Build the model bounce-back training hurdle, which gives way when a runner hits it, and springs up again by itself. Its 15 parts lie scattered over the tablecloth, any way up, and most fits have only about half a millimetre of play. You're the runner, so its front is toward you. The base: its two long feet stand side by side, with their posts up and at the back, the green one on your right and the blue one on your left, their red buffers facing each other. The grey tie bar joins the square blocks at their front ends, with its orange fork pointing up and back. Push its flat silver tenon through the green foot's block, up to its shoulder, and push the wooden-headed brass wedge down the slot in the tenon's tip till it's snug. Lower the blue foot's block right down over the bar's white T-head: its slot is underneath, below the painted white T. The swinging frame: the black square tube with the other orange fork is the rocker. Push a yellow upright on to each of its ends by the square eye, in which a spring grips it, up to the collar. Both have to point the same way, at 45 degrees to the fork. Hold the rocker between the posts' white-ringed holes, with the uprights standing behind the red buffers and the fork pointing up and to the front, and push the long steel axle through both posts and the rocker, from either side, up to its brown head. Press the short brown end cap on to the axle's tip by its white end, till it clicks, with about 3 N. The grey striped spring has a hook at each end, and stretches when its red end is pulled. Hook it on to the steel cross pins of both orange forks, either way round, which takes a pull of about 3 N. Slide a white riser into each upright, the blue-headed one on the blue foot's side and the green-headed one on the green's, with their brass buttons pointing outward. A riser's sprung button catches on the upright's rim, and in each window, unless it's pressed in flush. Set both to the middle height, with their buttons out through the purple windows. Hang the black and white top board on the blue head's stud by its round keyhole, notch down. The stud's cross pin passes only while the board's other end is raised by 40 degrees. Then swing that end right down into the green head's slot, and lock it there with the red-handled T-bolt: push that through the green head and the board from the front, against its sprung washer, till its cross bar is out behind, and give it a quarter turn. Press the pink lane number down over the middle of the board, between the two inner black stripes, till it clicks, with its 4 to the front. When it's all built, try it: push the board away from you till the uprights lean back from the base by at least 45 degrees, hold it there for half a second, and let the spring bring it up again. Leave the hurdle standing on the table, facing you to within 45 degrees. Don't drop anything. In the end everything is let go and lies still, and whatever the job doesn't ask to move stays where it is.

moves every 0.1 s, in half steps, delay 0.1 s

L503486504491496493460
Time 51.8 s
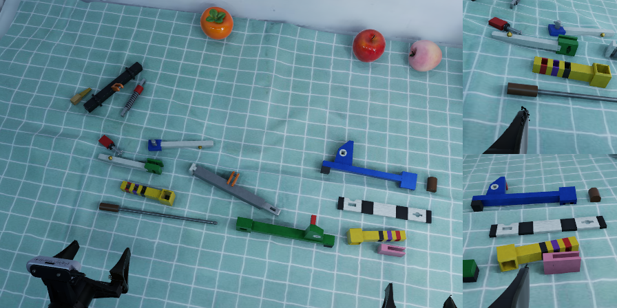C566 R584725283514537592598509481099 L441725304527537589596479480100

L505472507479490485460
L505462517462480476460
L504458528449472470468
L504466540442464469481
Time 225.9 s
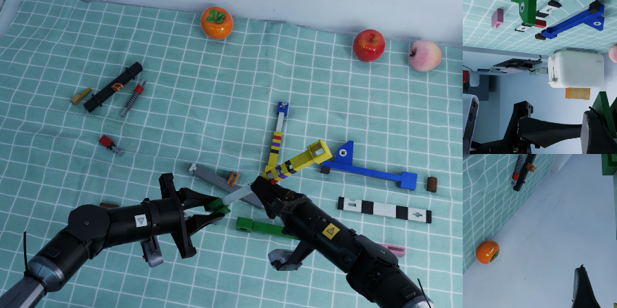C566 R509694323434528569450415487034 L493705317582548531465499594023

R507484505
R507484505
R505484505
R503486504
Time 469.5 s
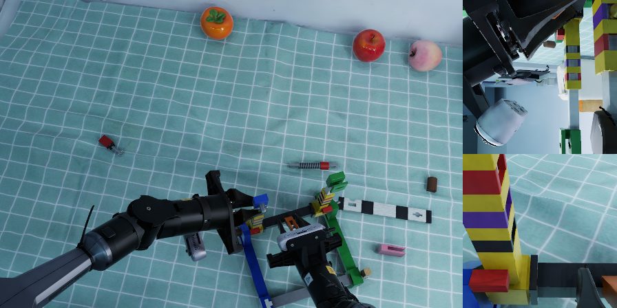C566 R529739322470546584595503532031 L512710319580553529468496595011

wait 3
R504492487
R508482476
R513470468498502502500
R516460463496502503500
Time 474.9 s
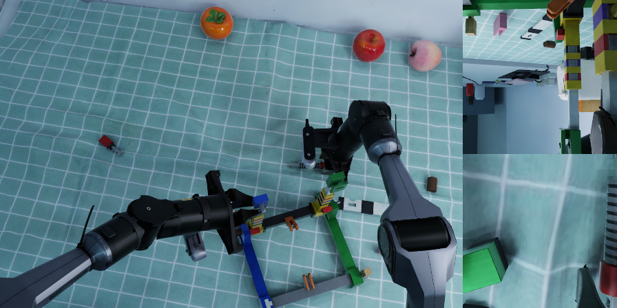C566 R551754358484599498503502600031 L512710319580553529468496595012

R490514500
R490510500
R492510499
R492508499
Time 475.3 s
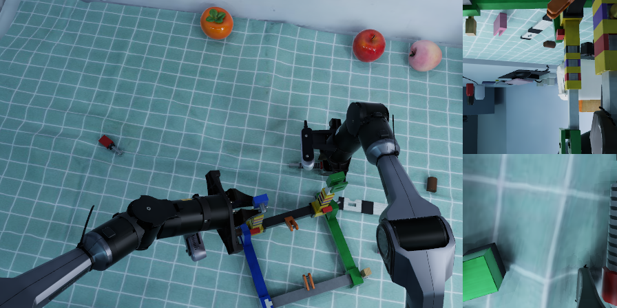C566 R550755358485599498503502600031 L512710319580553529468496595012

R494504499
R498502500500500500469
R500500500500500500469
R500500500500500500484
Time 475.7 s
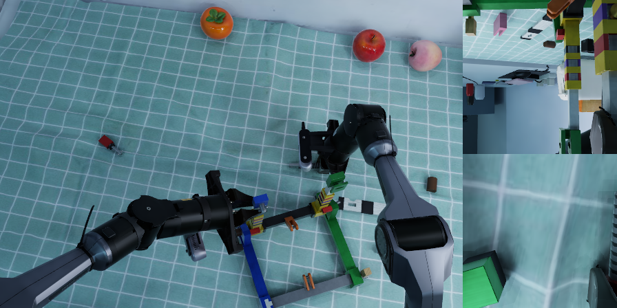C566 R549756358485599499502502600016 L512710319580553529468496595012

R500500500500500500485
R500500500500500500485
R500500500500500500485
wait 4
R496486499
R491470495
R487440496506502501490
R484410501512502502490
R489374510523504502490
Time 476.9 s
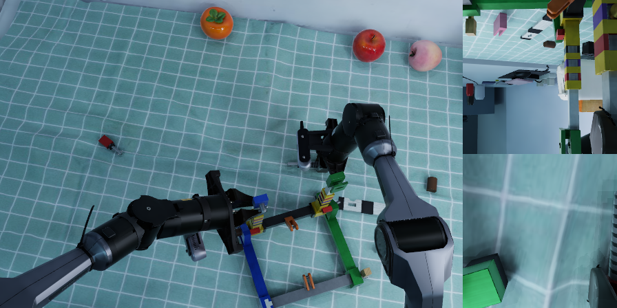C566 R548753358484599501502500600016 L512710319580553529468496595012

R494354515529506503490
R501340516533508505490
R503330516537508506490
R505326507539508506490
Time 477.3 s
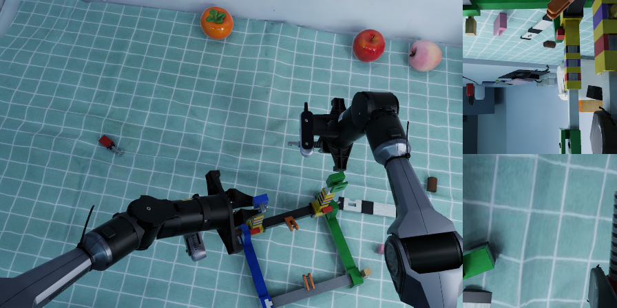C566 R546731361482597517504484599016 L512710319580553529468496595012

R508326501539508506490
R511328492540508508490
R512328486540508508490
R506338473538512510490
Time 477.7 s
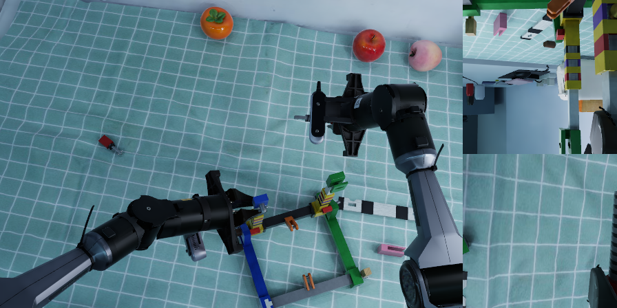C566 R547704362480591537507464593016 L512710319580553529468496595012

R502348465534514513490
R479394445519526519490
R458442428506534523490
R441490410491544530490
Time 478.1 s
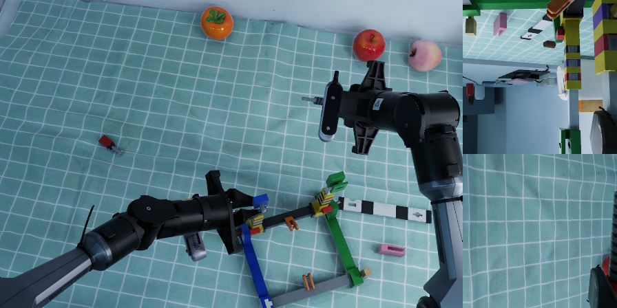C566 R546683355478582552518451585016 L512710319580553529468496595012

R435516401483550533490
R442528394481556535490
R448534391481558533490
R460536389485558533490
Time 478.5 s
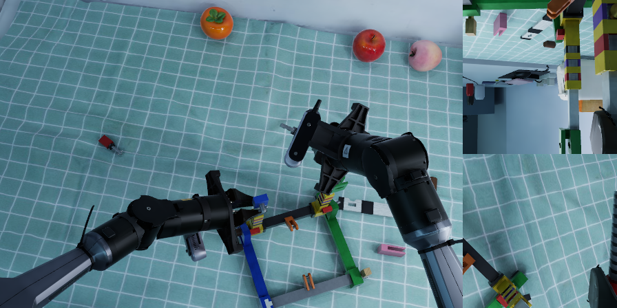C566 R535687337478585548546466582016 L512710319580553529468496595012

R468538390487556532490
R478542392489556532490
R487544395491554530490
R497556407492552528490
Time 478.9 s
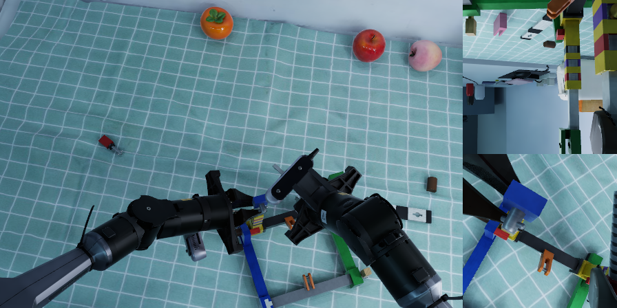C566 R530697317480587545573482566016 L512710319580553529468496595012

R503566420494550527490
R512588451498544523490
R517608477501538518490
R521620491500530514490
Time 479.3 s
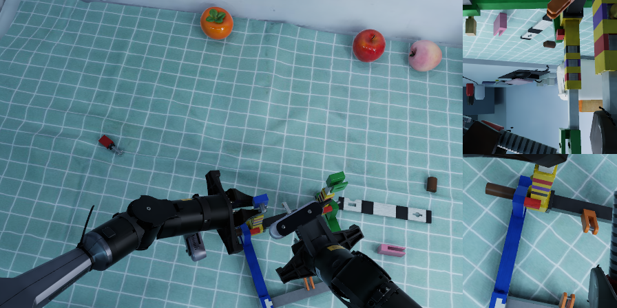C566 R532711303483587545589494545016 L512710319580553529468496595012

R521622494500526514490
R514606500500518512490
R507590505500512510490
R502560510501506508490
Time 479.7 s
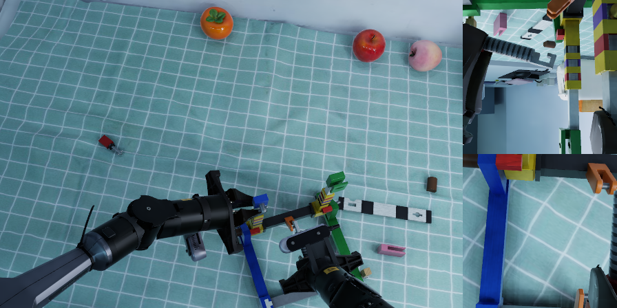C566 R536732300485588546594499533016 L512710319580553529468496595012

R498538512503504506490
R498518512
R500506510
R501500508
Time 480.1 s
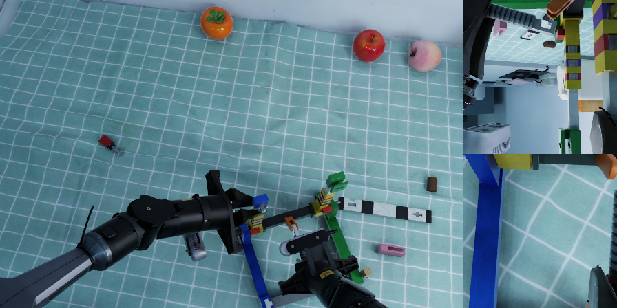C566 R536739301484587547595500533016 L512710319580553529468496595012

R501500506
R503500506
R503500506
R503500504
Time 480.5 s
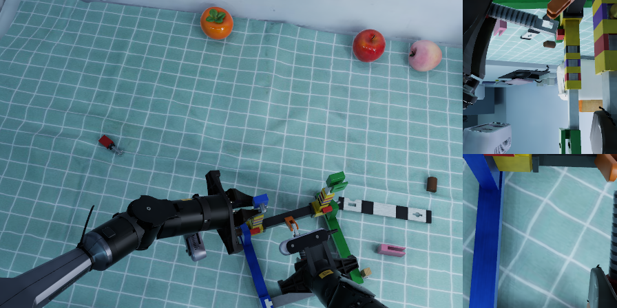C566 R536739301483587547595501532016 L512710319580553529468496595012

hold
hold
hold
R501504504
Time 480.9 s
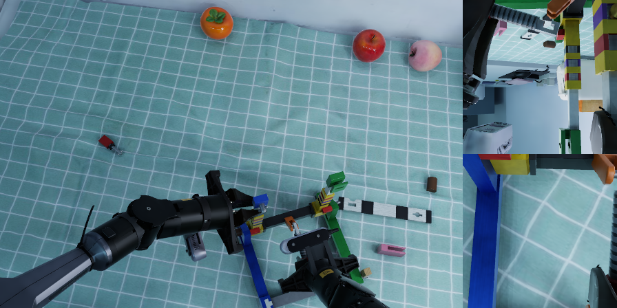C566 R536739302484587547595501531016 L512710319580553529468496595012

R501510508
R501508506
R499506504
R498506502
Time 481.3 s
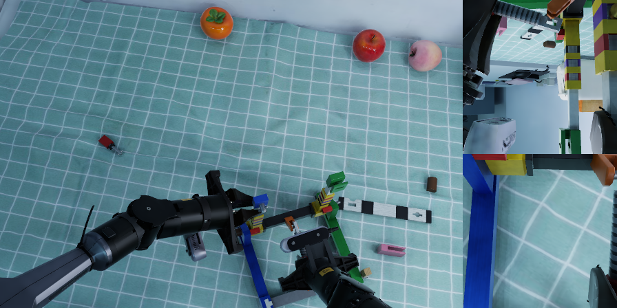C566 R536740302484587547595501531016 L512710319580553529468496595012

R498504500
R496504501
R496502499
R496500499
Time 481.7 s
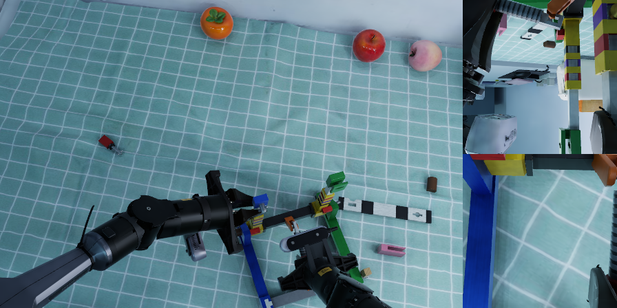C566 R536741303484587547595501531016 L512710319580553529468496595012

R493500497
R493500497
R496500499
R498500498
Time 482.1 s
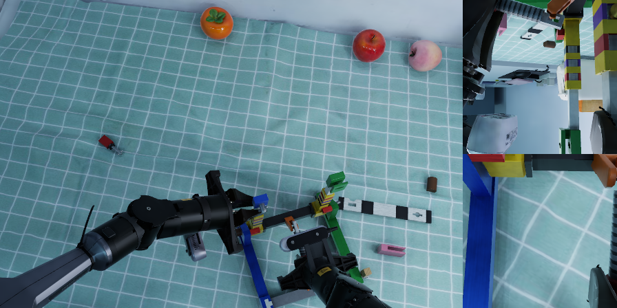C566 R536741303484586548595501530016 L512710319580553529468496595012

R500502500
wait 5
R500504500
R498508502
R498510502
R499510504
R498506502
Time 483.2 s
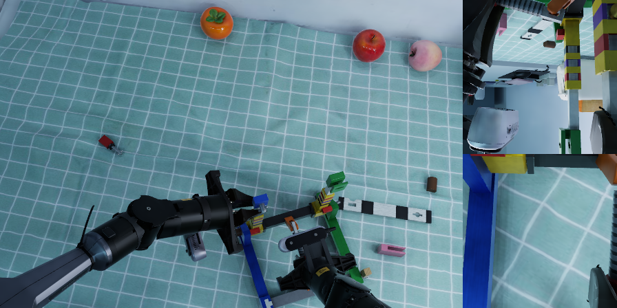C566 R536742303484587547595500531016 L512710319580553529468496595012

hold
hold
hold
hold
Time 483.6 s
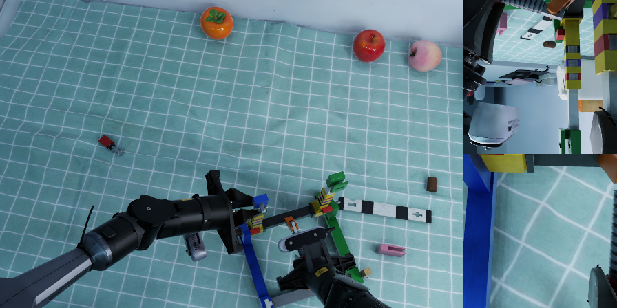C566 R536743303484587547595500531016 L512710319580553529468496595012

R500502498496502503490
R503504495494504503490
R505506491
R504506485
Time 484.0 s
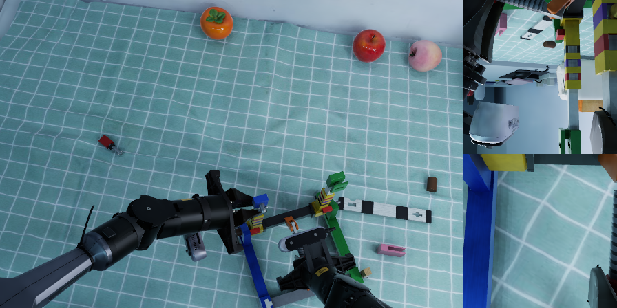C566 R535743303483587546595502531016 L512710319580553529468496595012

R506506487
R507508483
R509508480
R511510478
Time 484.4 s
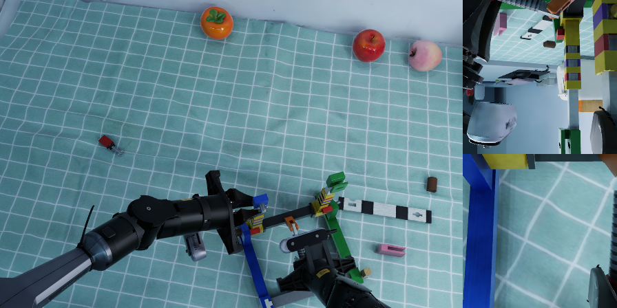C566 R535743302483587546595503530016 L512710319580553529468496595012

R512510476
R511508480
R510506484
R510506488
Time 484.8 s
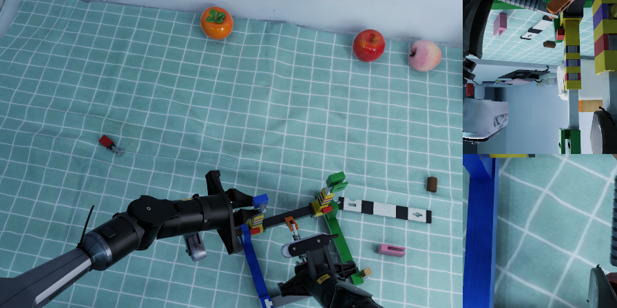C566 R536744300482587546596504529016 L512710319580553529468496595012

R508506489
R508504489
R509504490
R507504495
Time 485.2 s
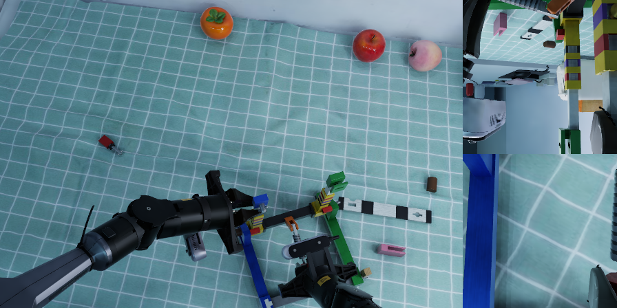C566 R536744299482587546596504529016 L512710319580553529468496595012

R504502497
hold
R504502497
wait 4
R504502501504496499490
R505504503508494501490
R503504504511496502490
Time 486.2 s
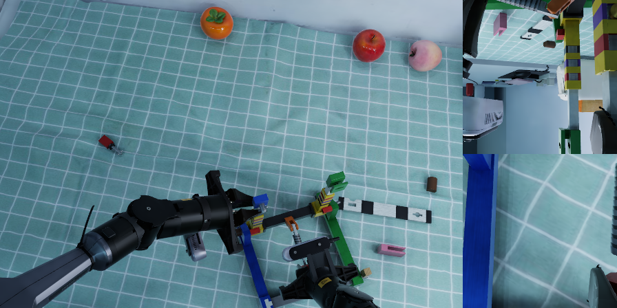C566 R537745299483587547595502531016 L512710319580553529468496595012

R501506504509500505490
R496504503505502505490
R496502503503504506490
R494502501501504506490
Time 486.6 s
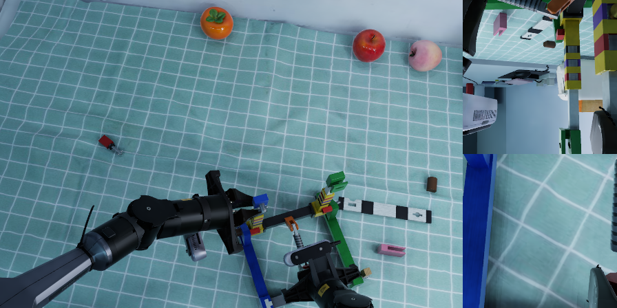C566 R537745299482584550595501533016 L512710319580553529468496595012

R494502501501504506490
R494504501499506506490
R494504501499506506490
R494504501499504506490
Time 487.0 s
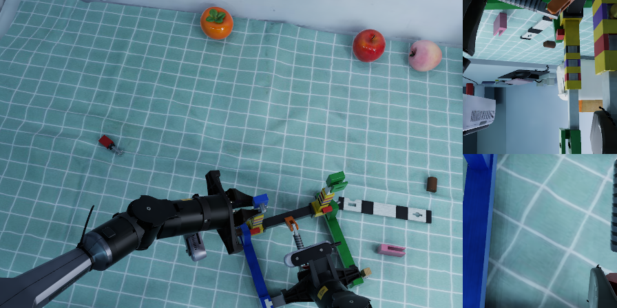C566 R537745299482584552595501532016 L512710319580553529468496595012

R496504503
R496504503
R496506503501502504490
R496506503
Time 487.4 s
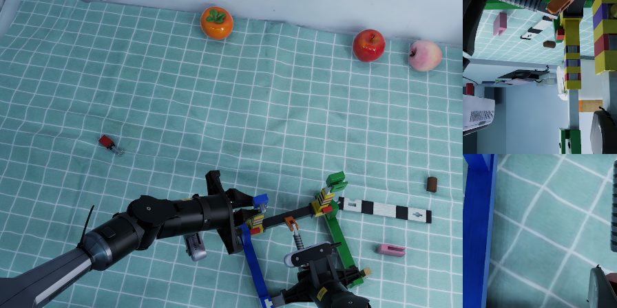C566 R537745299481583552595501532016 L512710319580553529468496595012

R496506501
R496506501
R496506501
R496506501
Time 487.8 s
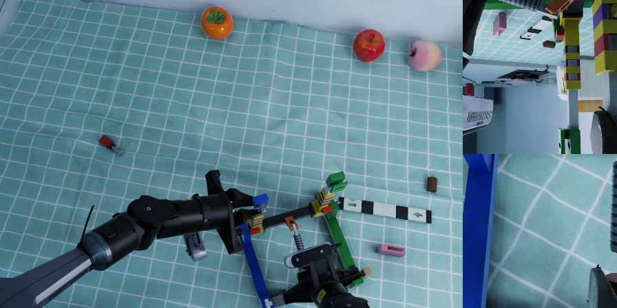C566 R537745299481583553595501532016 L512710319580553530468496594012

R496506501
R496506501
R496506501
R494502501
R492496501
R492498503
R491498506
R493498507
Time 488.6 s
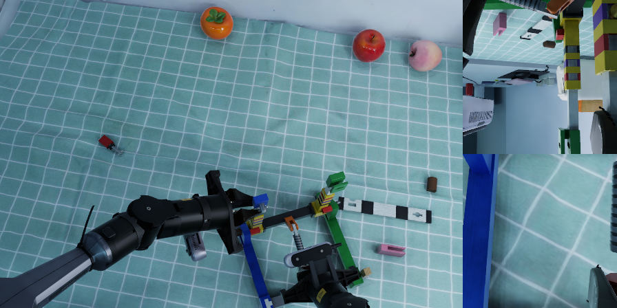C566 R537745299481583552595502531016 L512710319580553530468496595012

R493498507
R493498507
R493498505
R493498505
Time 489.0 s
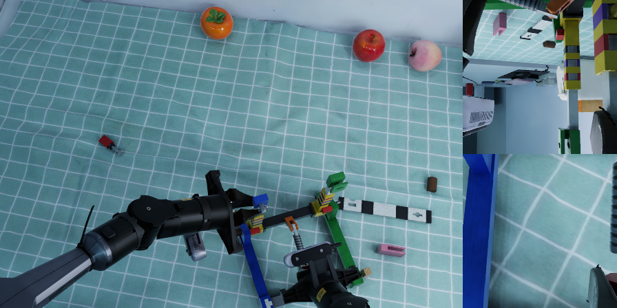C566 R537745299481583552595502531016 L512710319580553530468496595012

R493498505
R495498505
R496500503
hold
hold
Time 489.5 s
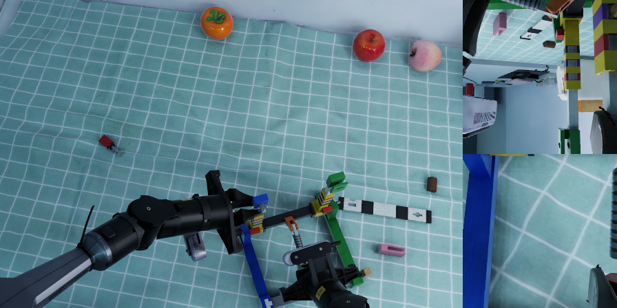C566 R536745300481583553595502531016 L512710319580553530468496595012

hold
R498500498499502506490
R495500497498502511490
R495502495500502510490
R497504494
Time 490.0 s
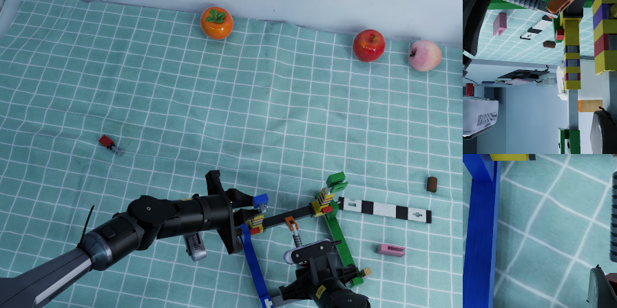C566 R536745300479583552595505530016 L512710319580553530468496595012

R499504494
R499502492
R499502492
R499502492
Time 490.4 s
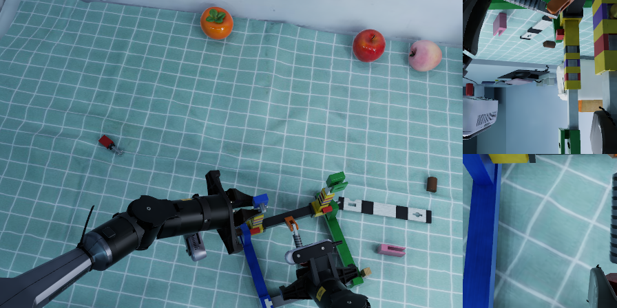C566 R536745300479582553595505530016 L512710319580553530468496595012

R499502494
R499502494
R501502494
R501502494
R499502496
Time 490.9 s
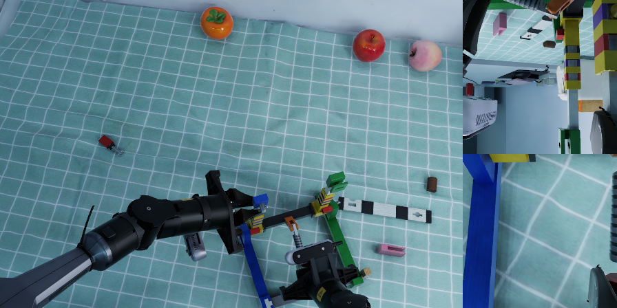C566 R536745300478582553595506530016 L512710319580553530468496595012

hold
hold
R500502500
R502500502
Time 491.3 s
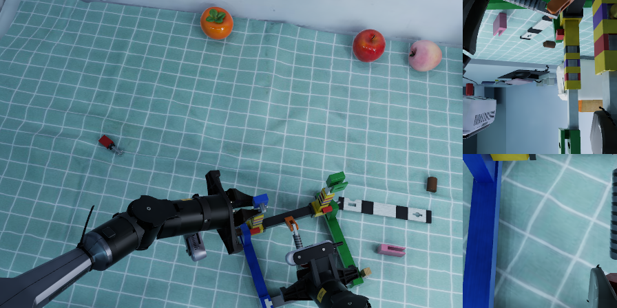C566 R536745300478582553595506530016 L512710319580553530468496595012

R502502502
hold
R500504502
R500506502
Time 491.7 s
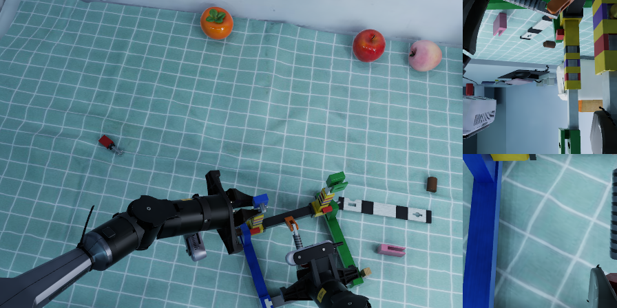C566 R536745300478582553595506530016 L512710319580553530468496595012

R500504502
R500504502
R500504502
R500504502
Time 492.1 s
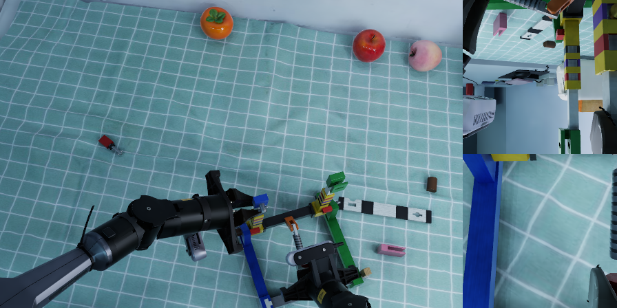C566 R536745300477582553595507530016 L512710319580553530468496595012

hold
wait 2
R500502500501500496490
R500502498503500495490
R502502498505502493490
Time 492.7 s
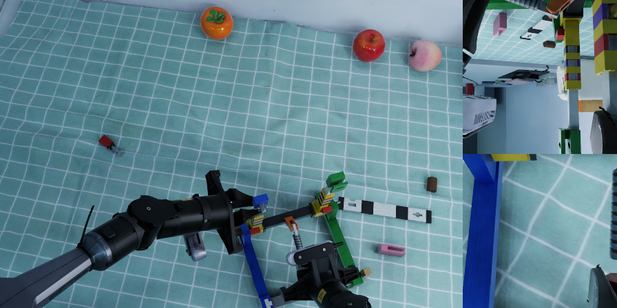C566 R536745300477582553595507530016 L512710319580553530468496595012

R504502497505504491490
R504502497505502493490
R502502500505500495490
hold
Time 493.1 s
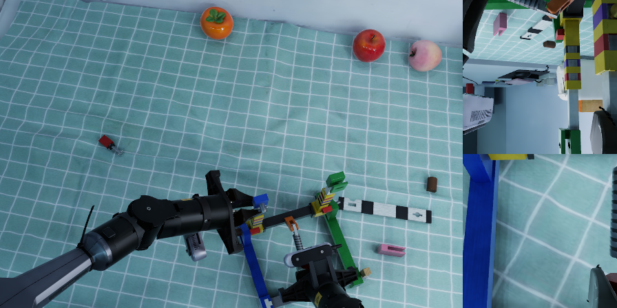C566 R536745300480581555596504529016 L512710319580553530468496595012

R502502500506500497490
R502502502506498497490
hold
hold
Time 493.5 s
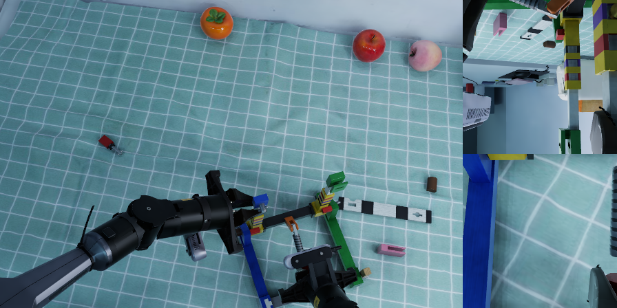C566 R536746300481580557596503529016 L512710319580553530468496595012

hold
hold
hold
R500502502504500499490
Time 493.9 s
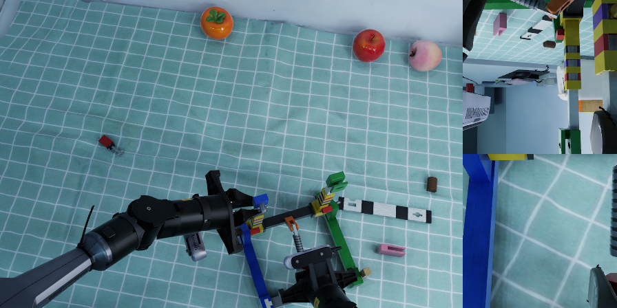C566 R536746300480580557596503529016 L512710319580553530468496595012

R502502502
R501502504506500501490
R501502504
R501502504506500501490
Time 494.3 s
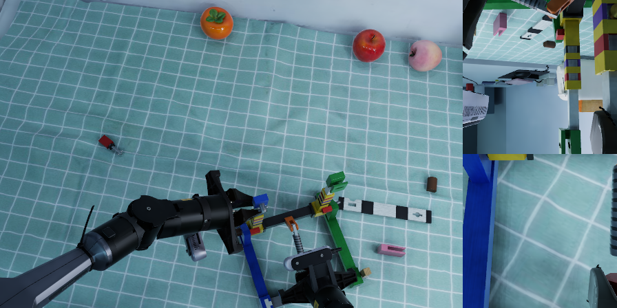C566 R536746300480579559596503529016 L512710319580553530468496595012

R501502504506500501490
R501502504
R501502504
hold
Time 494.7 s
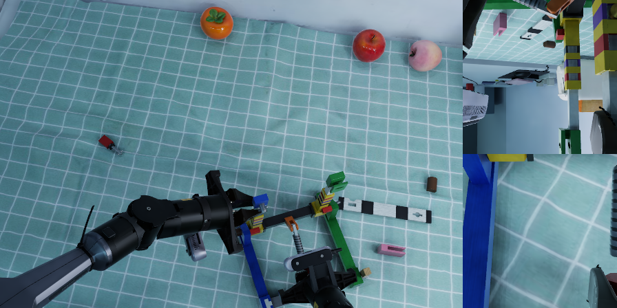C566 R536746300480578559596502529016 L512710319580553530468496595012

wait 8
R498500502503500504490
R500500500500500500490
hold
hold
hold
hold
R500500502500502498507
R501500504501504496500
R499500506503502495500
R499500506503502495500
R499500504
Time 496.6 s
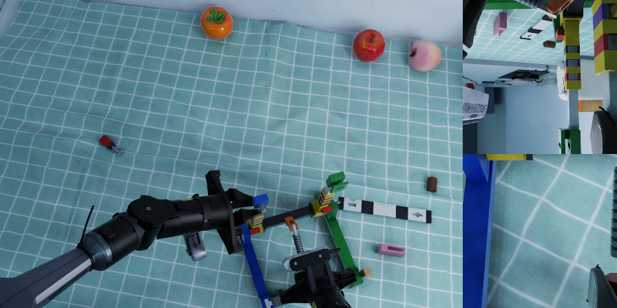C566 R536747301482578560596500528016 L512710319580553530468496595012

R499498504
R499496504
R499496504
R499496504
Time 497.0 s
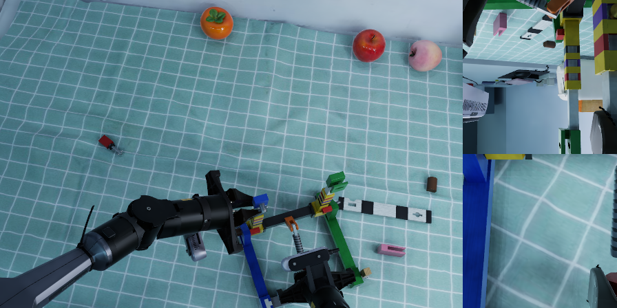C566 R536747301483578560596499528016 L512710319580553530468496595012

R499496504
R499496504
R498498502
hold
hold
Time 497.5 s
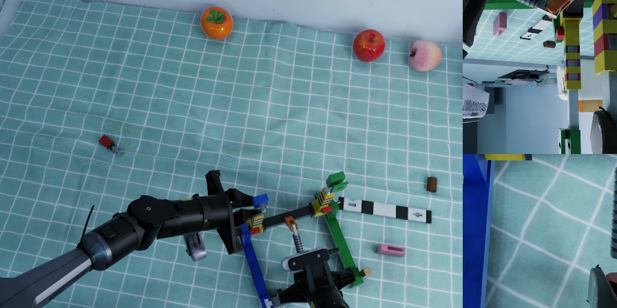C566 R536747301483578560596499528016 L512710319580553530468496595012

R501496504
R499494506
R497494509500500502500
R496492511
R497494509
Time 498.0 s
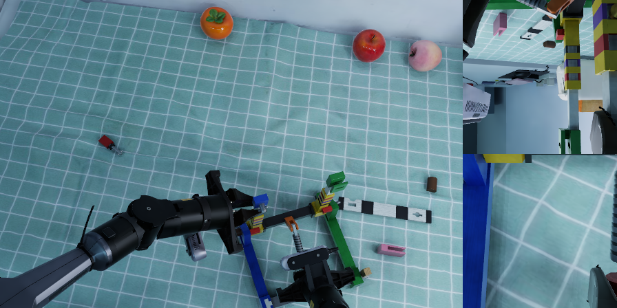C566 R536747301483578560596499528016 L512710319580553530468496595012

R499494506
R499494504
R499496504
R499496504
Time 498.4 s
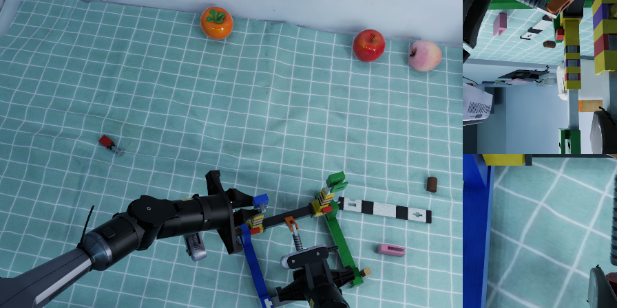C566 R536746302483578560596499528016 L512710319580553530468496595012

R499494504
R499496504
R499496504
R499496504
R499496504
R498494502499500504500
R498492502
R498494502499500504514
R498494502501498504513
